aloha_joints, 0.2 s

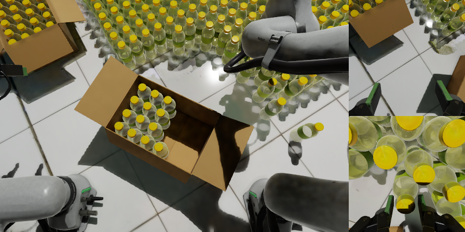R joints -20 3 27 -132 -2 134 38, 506 -318 163, -1 0 -100, -45 -89 1, 45. L joints 6 -62 7 -161 1 125 10, 343 445 370, 44 -2 -90, 3 -100 4, 90. Camera 57 -47 925, 28 3 -96, 2 -100 -3
[0.100, -1.077, 0.126, -2.811, 0.012, 2.186, 0.173, 0.99, -0.341, 0.049, 0.475, -2.311, -0.032, 2.347, 0.656, 0.50]

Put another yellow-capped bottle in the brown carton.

[0.100, -1.077, 0.126, -2.811, 0.012, 2.186, 0.173, 0.99, -0.341, 0.049, 0.475, -2.311, -0.032, 2.347, 0.656, 0.06]
